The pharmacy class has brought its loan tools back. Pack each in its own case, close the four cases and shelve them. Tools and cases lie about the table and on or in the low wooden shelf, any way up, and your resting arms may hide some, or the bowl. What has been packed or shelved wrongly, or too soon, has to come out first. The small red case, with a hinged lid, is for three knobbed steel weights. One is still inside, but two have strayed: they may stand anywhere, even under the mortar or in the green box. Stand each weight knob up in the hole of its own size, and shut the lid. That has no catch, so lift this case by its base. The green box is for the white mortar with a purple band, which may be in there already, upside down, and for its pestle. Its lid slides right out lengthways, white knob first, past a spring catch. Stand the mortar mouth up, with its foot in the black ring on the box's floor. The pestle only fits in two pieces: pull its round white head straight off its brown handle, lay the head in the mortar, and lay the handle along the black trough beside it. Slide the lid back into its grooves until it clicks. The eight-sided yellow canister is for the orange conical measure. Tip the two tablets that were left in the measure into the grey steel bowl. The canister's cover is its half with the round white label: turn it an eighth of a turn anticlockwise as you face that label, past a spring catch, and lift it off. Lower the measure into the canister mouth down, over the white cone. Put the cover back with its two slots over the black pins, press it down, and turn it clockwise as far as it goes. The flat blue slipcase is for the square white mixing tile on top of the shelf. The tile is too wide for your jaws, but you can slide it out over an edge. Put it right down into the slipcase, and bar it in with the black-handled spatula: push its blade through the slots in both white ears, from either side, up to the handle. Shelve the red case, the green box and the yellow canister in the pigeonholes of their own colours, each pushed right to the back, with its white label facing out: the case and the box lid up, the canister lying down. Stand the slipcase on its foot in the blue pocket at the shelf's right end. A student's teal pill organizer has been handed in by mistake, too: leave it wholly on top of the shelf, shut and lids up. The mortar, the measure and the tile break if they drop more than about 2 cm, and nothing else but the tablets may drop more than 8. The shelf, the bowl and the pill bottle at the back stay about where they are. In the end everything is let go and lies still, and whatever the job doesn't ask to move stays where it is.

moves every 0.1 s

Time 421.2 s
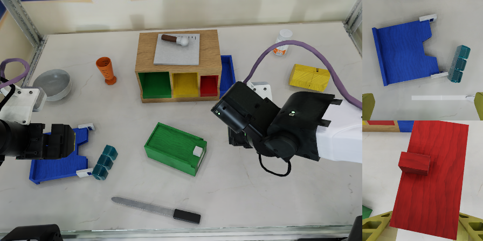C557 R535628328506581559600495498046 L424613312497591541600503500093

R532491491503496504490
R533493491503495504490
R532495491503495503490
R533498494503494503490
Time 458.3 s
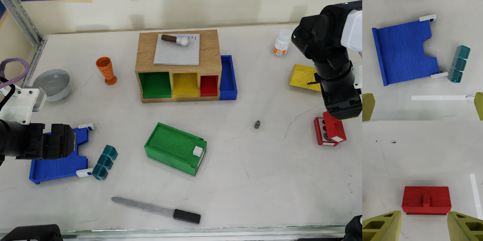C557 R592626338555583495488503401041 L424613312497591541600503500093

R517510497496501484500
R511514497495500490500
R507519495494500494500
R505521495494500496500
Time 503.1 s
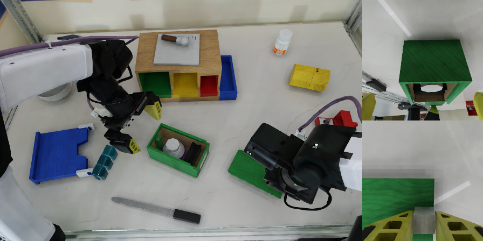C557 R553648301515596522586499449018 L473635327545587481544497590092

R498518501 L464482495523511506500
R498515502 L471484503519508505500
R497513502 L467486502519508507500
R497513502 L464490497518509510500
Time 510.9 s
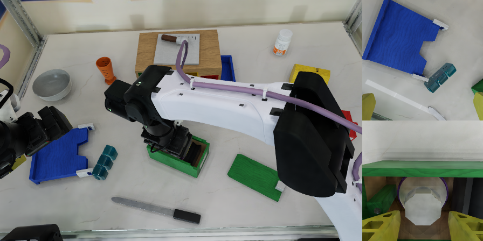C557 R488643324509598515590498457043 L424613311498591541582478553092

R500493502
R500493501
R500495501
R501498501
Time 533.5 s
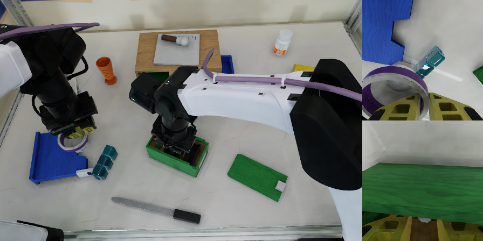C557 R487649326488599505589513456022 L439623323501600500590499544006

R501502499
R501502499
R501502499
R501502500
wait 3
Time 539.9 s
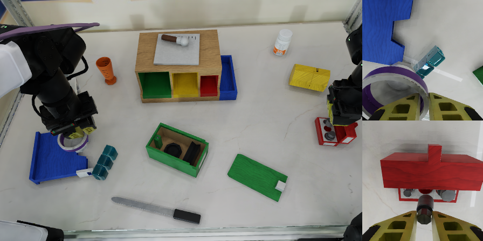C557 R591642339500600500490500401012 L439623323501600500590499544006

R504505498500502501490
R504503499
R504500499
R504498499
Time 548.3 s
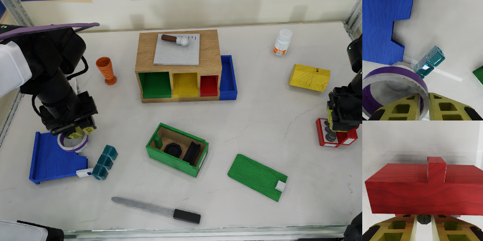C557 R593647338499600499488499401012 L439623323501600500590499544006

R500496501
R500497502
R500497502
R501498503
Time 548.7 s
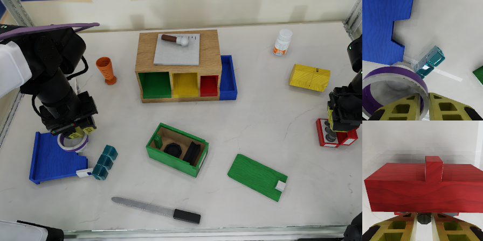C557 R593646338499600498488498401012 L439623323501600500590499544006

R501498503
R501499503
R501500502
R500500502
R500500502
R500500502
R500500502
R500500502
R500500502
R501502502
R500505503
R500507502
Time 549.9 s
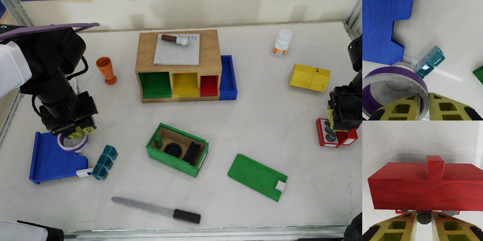C557 R593646338499600499488499401012 L439623323501600500590499544006

R500509502
R500509501
R500509499
R500509498
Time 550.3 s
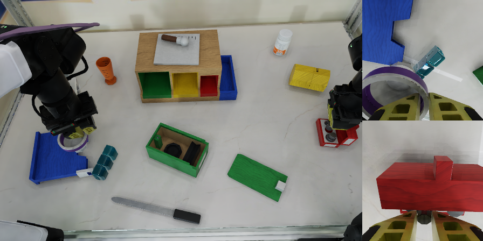C557 R593646339499600501488501401012 L439623323501600500590499544006

R500509497
R500508496
R500508497
R500500500500500500490
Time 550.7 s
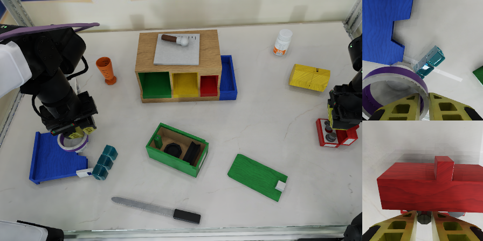C557 R593646339500600502488501401012 L439623323501600500590499544006

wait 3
R499502499
R498503499
R498503499
R498503498
R498503499
R498503499
R498503499
R499503499
R499503498
R499502499
R499502499
R499502499
R499502499
R498502498
R497502497
R497502497
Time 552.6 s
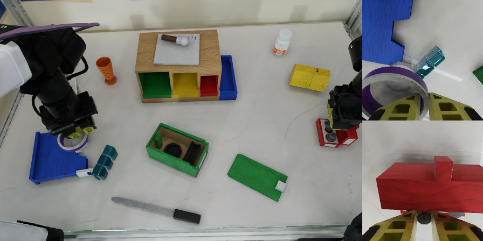C557 R593646339500600502488502401012 L439623323501600500590499544006

R497502498
R497502498
R497502497
R497502498
R497502498
R497502498
R497502498
R497501497
R496500496
R496501496
R496501496
R496500496
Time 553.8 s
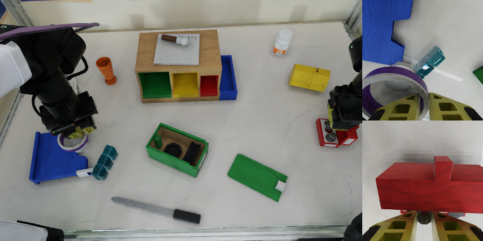C557 R593646339500600503488503401012 L439623323501600500590499544006

R496500496
R496500496
R496500496
R496500496
R496500496
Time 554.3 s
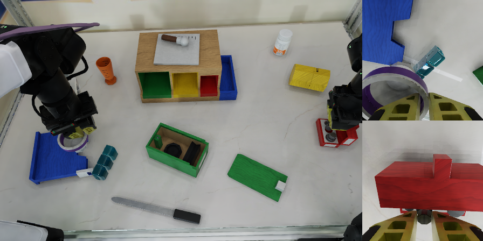C557 R593646339501600503487503401012 L439623323501600500590499544006

R497500496
R498500496
R498500497
R498500497
R498500497
R499500497
R499500497
R499500497
R499500497
R499500497
R499500497
R499500497
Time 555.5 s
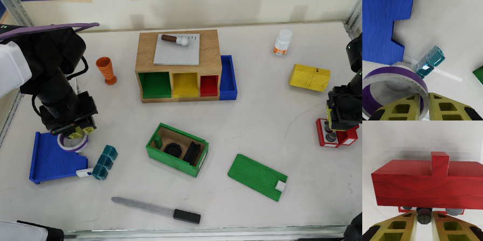C557 R592646339500600502487502401012 L439623323501600500590499544006

R500500498
hold
hold
hold
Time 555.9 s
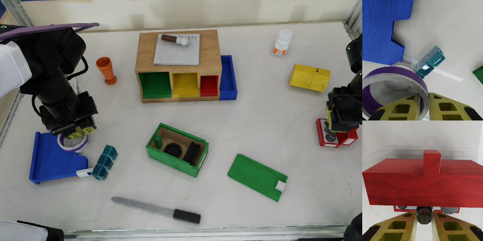C557 R592646338500600500487500401012 L439623323501600500590499544006

R502500503
R502500503
R502500503
R500502503
R499503502
R499503502
R499503502
R499503503
R499503503
R499503503
R499503503
R499503503
R499503503
R499498501
R500493499
R502489501
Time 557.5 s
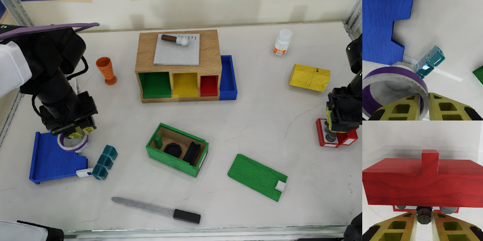C557 R592646337499600500487500401012 L439623323501600500590499544006

R505485502
R505488504
R506491507
R505492509504500499490
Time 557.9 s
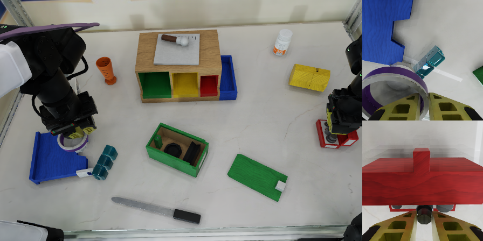C557 R591646336499600498487498401012 L439623323501600500590499544006

R505491510504500499490
R505491510504500499490
R505492509504500499490
R505491510504500499490
R505491510504500499490
R505492509504500499490
R505493508504500499490
R504495505
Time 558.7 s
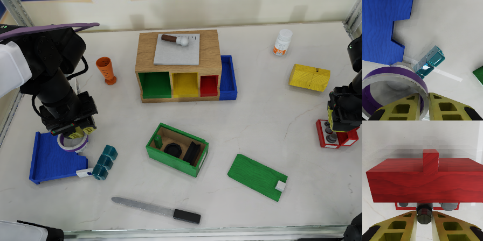C557 R592645337499600500487499401012 L439623323501600500590499544006

R503496504
R502496504
R501497503
R501499502
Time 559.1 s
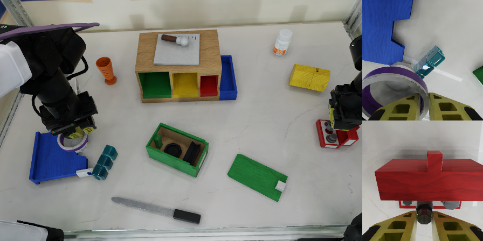C557 R592644338499600501488501401012 L439623323501600500590499544006

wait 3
R501503500
R502506498
R502505498
R501505498
R500506497
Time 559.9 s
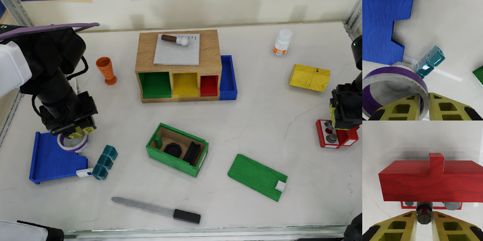C557 R593644338500600502487502401012 L439623323501600500590499544006

R500506497
R500506497
R499506497
R500505497
R500503499
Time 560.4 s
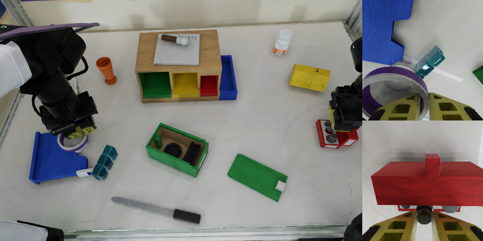C557 R593645337499600502487501401012 L439623323501600500590499544006

hold
hold
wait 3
R500502498
R499503498
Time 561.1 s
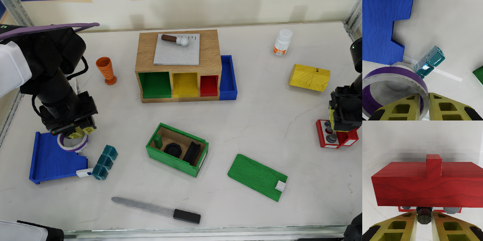C557 R593645337499600502487502401012 L439623323501600500590499544006

R499502498
hold
hold
hold
hold
R499499501
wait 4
R500501501
R500502501
R500503501
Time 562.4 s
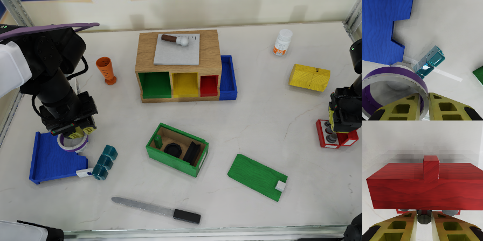C557 R593646337500600502487502401012 L439623323501600500590499544006

R499504501
R499504500
R499504499
R499504499
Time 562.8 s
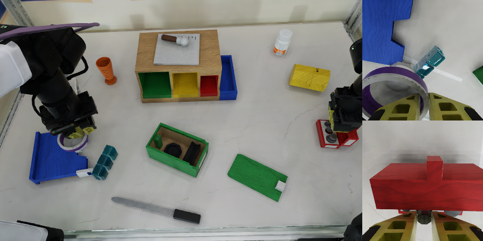C557 R593646337500600503487502401012 L439623323501600500590499544006

R499504499
R499504499
R499503499
R499503499
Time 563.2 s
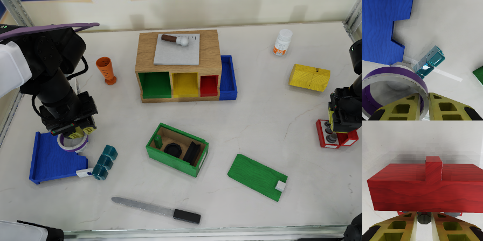C557 R593646337500600502487502401012 L439623323501600500590499544006

R499502499
R499502500
R499502500
R499502500
hold
R500502499
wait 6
R500502500
R500503500
R500504500
R500504500
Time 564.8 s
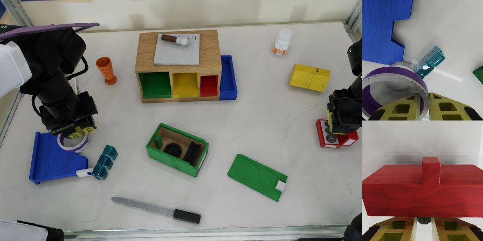C557 R593648337500600501487501401012 L439623323501600500590499544006

hold
hold
hold
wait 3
R500499500500500500514
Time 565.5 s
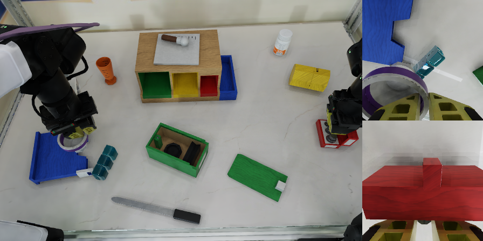C557 R593648337500600501487501401012 L439623323501600500590499544006

R500499500500500500505
hold
hold
hold
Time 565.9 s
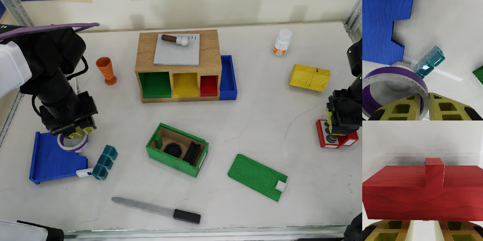C557 R593648337500600502487502401017 L439623323501600500590499544006

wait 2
R496486500
R492473501501500500500
R492464500
R493458500
R499466497500501500500
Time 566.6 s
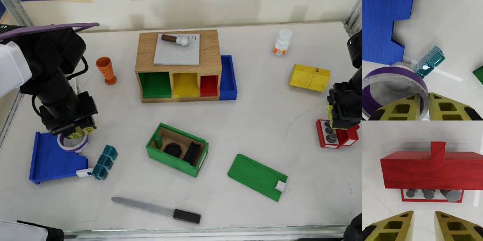C557 R591642338500600502488502401017 L439623323501600500590499544006

R503477495
R503487494
R503490495
R502490497
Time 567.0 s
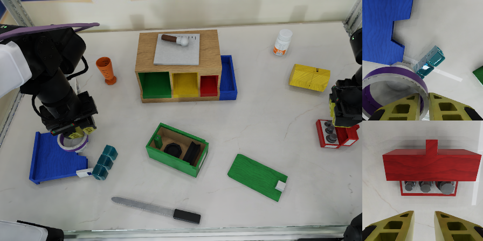C557 R591639338500600501488501401017 L439623323501600500590499544006

R502490499
R502490500
R502490500
R502491500
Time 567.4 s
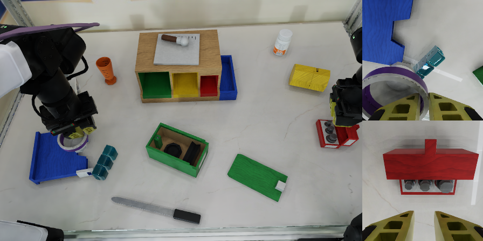C557 R591638337499600500488500401017 L439623323501600500590499544006

R502493499
R502495499
R502497500
hold
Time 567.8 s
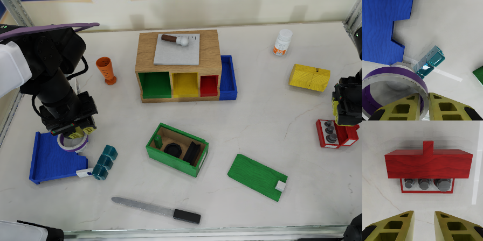C557 R591637337500600501487501401017 L439623323501600500590499544006

hold
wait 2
R509500498499496506500 L509500501500507500494
R517500495497493511500 L519500501500513500494
R527496493497494514526 L531500502500516500494
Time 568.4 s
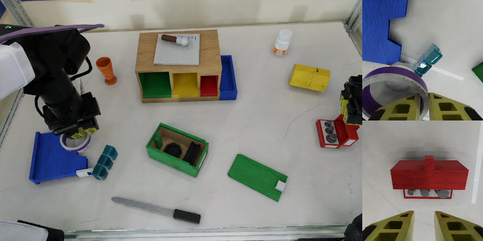C557 R597635337497600502487502401023 L442623322501600500592499539006

R529495492497493515526 L539500503500516500494
R519499492496493514514 L534500505500512500494
R516501492497494515500 L535501506500510500494
R514502493498495515500 L538501506500508500494
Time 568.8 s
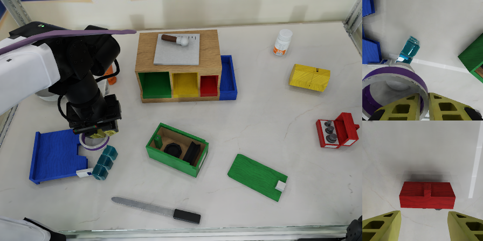C557 R608631335488599503489501401042 L453623322501600500597500524006

R514502495499497514500 L539501506500507500494
R509507497499498513500 L541501506500508500494
R501511499499498512500 L542502506500507500494
R497514500499499511500 L541502506500507500494
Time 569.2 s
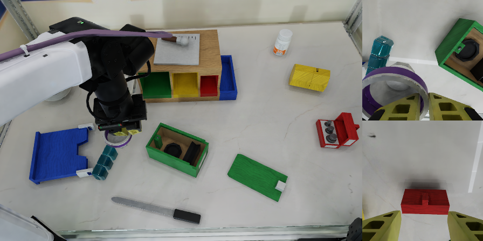C557 R615630334482598504488502401042 L467623323501600500599499513006

R493516501499500509500 L542503505500508500494
R491517503499500507500 L543503504500509500494
R489518503498500506500 L541503504500509500494
R487521503498500506500 L540504503500510501494
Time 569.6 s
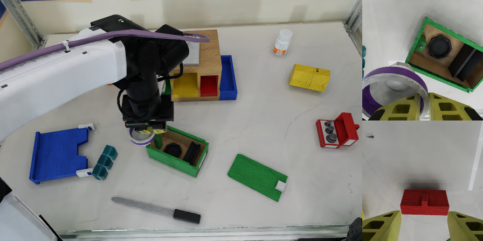C557 R615631333480598504488502401042 L480623323501600501600499501006

R487522502498500506500 L537505503499510501494
R487523503498500506500 L533505502499510501494
R489520505499500505500 L522505500498508502494
R489518506500500505500 L516507499498510502494
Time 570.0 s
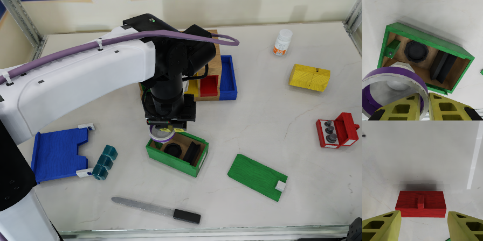C557 R614632332479598503488500401042 L490624324503600502600498493006

R489517506500500505500 L513509499498511502494
R489517506500500505500 L512509498498511502494
R490515506500500505500 L509511499499509502494
R490515506500500505500 L507512500499506501494
